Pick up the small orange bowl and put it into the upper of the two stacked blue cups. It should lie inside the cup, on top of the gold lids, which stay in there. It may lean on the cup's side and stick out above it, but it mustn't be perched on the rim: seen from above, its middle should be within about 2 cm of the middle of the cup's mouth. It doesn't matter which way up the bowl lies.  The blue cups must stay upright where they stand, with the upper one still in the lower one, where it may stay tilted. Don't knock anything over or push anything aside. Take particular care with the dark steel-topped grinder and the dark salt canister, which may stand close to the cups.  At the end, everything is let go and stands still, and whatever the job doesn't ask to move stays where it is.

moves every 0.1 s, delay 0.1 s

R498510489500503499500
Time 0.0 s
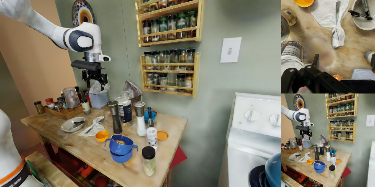C520 R428554425483598508405482526087e385455318

R495519478501505497500
R495520476501506497500
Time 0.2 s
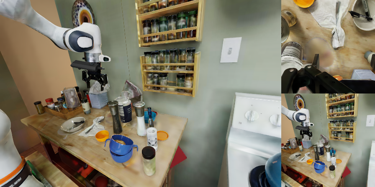C520 R428556424483598508405482527087e384455318

R494523469501508495500
R494523464502510493500
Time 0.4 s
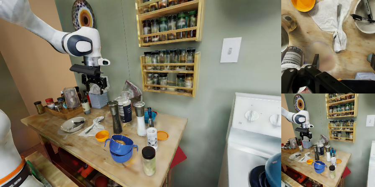C520 R427560421484598508406482530087e384455316

R495526460502512491500
R495519468502509492500
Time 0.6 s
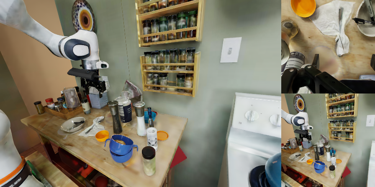C520 R427565416487599509407485534087e382455313

R498521468502510492500
R501523469502511491500
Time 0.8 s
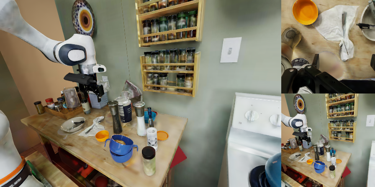C520 R426568412490599510408487538087e380456309

R504530466502513491500
R503523472502510492500
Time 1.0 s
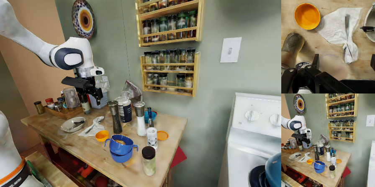C520 R426573408494599511410490543087e378456307

R505525474502510492500
R508527476502511492500
